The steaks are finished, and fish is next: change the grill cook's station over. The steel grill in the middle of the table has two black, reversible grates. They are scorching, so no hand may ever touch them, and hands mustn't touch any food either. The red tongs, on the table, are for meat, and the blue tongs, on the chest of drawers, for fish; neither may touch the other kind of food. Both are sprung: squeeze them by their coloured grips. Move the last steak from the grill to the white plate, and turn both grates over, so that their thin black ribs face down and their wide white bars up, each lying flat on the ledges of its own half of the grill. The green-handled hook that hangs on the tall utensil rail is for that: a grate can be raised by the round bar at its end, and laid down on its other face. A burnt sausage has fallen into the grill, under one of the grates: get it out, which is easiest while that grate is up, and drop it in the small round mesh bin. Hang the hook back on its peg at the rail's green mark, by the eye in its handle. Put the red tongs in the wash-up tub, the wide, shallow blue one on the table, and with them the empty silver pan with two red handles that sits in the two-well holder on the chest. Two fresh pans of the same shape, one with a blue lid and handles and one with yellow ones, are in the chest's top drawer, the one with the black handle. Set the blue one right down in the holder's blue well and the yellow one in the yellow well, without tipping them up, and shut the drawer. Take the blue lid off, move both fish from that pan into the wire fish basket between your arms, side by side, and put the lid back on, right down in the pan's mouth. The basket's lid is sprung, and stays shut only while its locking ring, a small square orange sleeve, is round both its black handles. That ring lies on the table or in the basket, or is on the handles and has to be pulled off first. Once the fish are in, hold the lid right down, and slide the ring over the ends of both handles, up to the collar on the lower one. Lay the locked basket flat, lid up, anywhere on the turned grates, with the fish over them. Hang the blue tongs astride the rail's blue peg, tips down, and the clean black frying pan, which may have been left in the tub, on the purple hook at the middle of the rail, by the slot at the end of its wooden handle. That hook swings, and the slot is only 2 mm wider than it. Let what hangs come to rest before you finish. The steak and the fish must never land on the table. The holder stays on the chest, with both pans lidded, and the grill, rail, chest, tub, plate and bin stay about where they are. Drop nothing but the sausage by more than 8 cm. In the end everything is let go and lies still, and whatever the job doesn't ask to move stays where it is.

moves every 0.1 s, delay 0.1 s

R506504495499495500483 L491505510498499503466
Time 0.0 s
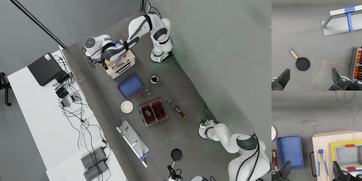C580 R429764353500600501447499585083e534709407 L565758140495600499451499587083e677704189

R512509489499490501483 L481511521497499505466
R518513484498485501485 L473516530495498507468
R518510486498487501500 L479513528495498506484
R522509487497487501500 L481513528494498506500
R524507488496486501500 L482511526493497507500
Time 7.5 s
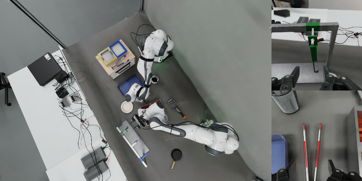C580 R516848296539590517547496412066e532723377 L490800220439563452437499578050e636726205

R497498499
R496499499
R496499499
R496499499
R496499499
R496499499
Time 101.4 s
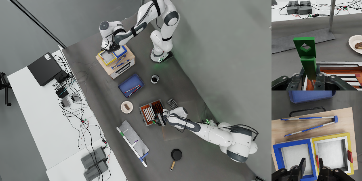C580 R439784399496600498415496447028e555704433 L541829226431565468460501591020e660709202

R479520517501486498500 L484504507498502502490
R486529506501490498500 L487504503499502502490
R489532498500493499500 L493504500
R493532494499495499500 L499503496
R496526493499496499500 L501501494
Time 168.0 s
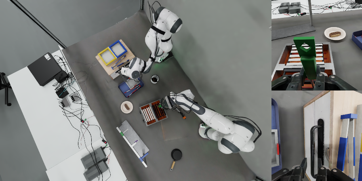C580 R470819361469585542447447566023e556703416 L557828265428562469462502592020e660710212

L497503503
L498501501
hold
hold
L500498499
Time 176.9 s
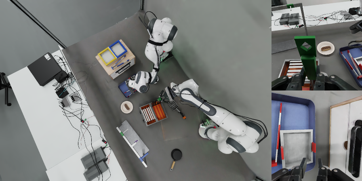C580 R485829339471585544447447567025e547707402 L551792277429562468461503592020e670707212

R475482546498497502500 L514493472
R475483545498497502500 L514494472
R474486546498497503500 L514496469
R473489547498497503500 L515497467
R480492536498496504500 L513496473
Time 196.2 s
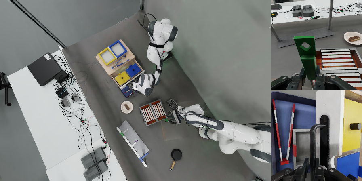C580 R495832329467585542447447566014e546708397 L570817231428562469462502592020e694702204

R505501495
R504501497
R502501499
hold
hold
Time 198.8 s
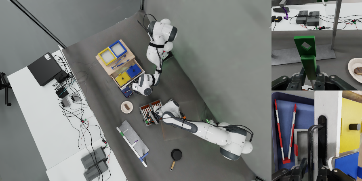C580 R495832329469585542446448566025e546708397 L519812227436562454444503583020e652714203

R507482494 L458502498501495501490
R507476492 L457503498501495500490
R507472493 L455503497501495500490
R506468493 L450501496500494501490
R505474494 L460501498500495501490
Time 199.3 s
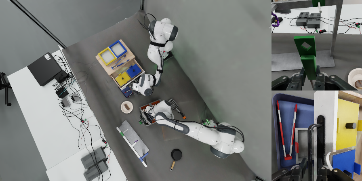C580 R497826327470585543446448566025e548707399 L505812224439562451439503579020e641721204

R501467498 L462504494501496501490
R497460502498499501500 L463505490501497501490
R495457504 L464503486501497501490
R485459506493500498493 L463502482
R476464508489500494493 L464503481
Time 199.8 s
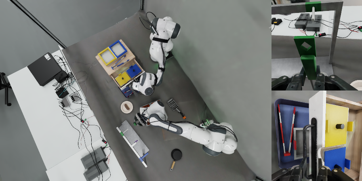C580 R496814327470586541445449567024e551706403 L493814220440562449437503578020e633729204

R465474508485500490494 L467503482
R458482507481500488500 L469502483
R456489506479500487500 L477501488
R457493506479500487500 L484500493
R462498505480500489500 L489499498
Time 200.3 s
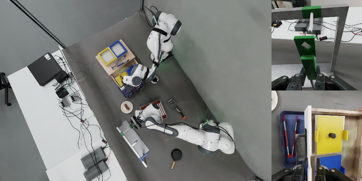C580 R481807329488597521439476575018e553704411 L485815215441561447436504577020e628734203

R466501504482500490500 L492499500
R476510502486500493500 L494498500
R484516500491500496500 L494499500
R492519498494500498500 L494499500
R497521495497500499500 L494499500
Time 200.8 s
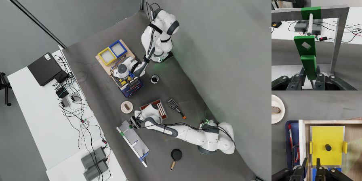C580 R471809331498600504438496578018e550704413 L484815214441561447436504577020e627735203

R498520495 L494499500
R498518496 L494499500
R498517496 L495500500
R497515496 L496501500
R497515496 L498501500
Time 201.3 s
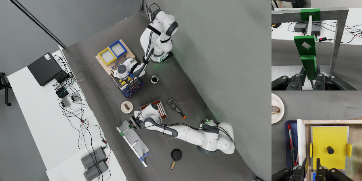C580 R471814331499600503438497578018e549704411 L483814214440561448436503577020e627736203

R497514497
R498513497
R498510497
R497507497
R497505497
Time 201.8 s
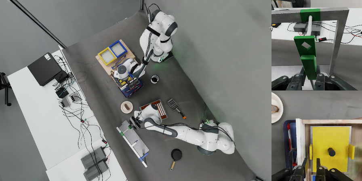C580 R472817331499600503438497578018e548705411 L483814214440561448436502577020e627736203

R497505497
R497505497
R497505497
R497505497
R497505497
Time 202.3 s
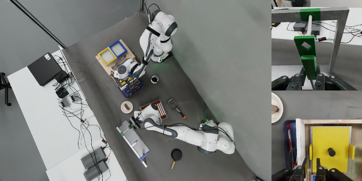C580 R471817331499600503438497578018e548705411 L483814214440562449436502577020e627736202

R498504498
R498503499
R499502499
hold
hold
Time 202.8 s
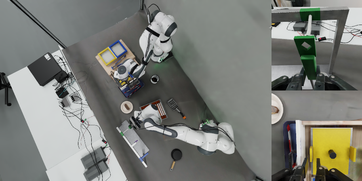C580 R471818330499600502438497578018e547705410 L483814214440562449436502577020e627736202

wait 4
L498500498
L496500496
L494500495
L492500493
L490501493
L489501493
L491501495
L491501495
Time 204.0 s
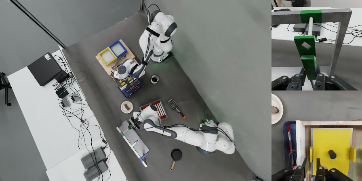C580 R471818330499600502438497578018e547705410 L481814212441562449436502577020e626737202

L490502495
L491501495
L490502494
L489502492
L489502492
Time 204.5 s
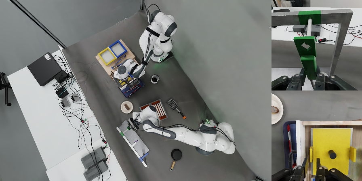C580 R471818330499600502438497578018e547705410 L479815211440562449436502577020e625739201

L488503490
L489504491
L490504493
L493503495
L495503497
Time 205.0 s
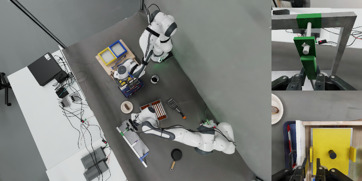C580 R471818330499600502438497578018e547705410 L476815209440562449436502577020e623741201

L497502498
L498501498
L498501498
L498501498
L498501498
L498501498
L498501498
L498501498
L499501499
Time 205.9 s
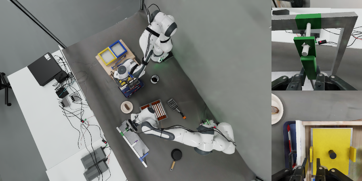C580 R471818330499600502438497578018e547705410 L475815208440562449436502577020e623742201

hold
hold
hold
hold
hold
hold
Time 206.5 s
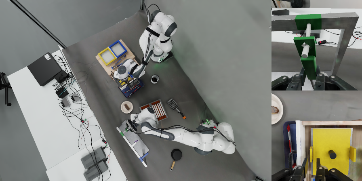C580 R471818330499600502438497578018e547705410 L475816208440562449436502577020e623742201

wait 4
R499502499 L500501500
R499505497
R499506496 L500502500500500499490
R499506496 L500502500500500499530
R499504497 L500502499500500499530
R499502498 L500502499500500499530
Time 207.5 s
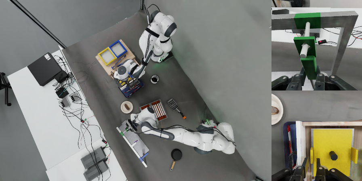C580 R471819329499600502438498578018e546705409 L475816208440562449436502577029e623742201

L500501499500500499521
L500500500500500499509
hold
hold
hold
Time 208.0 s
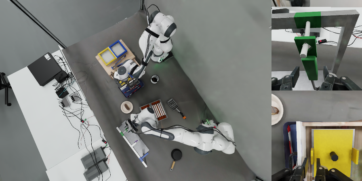C580 R471819329499600502438498578018e546705409 L475816208441563449436502577050e622742201

hold
hold
hold
hold
hold
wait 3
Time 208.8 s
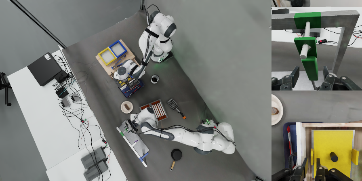C580 R470820329498600502438497578018e546705409 L475816208441563449436503577050e622742201

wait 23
R500503501
R500506501
R500507501
R500510501
R500513500
R500513500
R500514499
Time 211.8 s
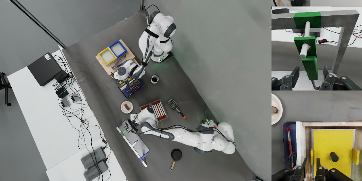C580 R471821329499600503438497578018e545706408 L475816208441563449436503577050e622743201

R500515498
R500514498
R500515499
R500515499
R500514499
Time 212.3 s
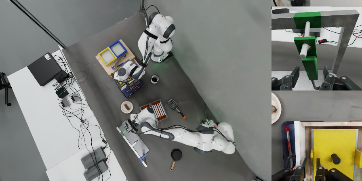C580 R471824329500600503438497578018e544706407 L475816208441563449436503577050e622743201

R500514500
R500515500
R500514500
R500512500
R500509500
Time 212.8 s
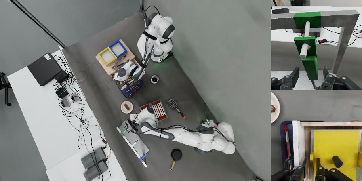C580 R471827329500600503438497578018e543706406 L475816208441563449436503577050e622743201

R500507500
R500506500
R500505500
R501504500
hold
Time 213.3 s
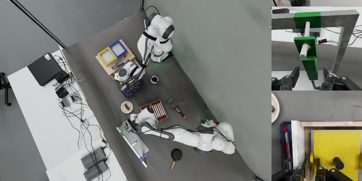C580 R471828329499600503438497578018e543706406 L475816208441563449436503577050e622743201

hold
hold
hold
R500500500500500500481 L509491508
R500500500500500500481 L518481515
R500500500500500500483 L519480515
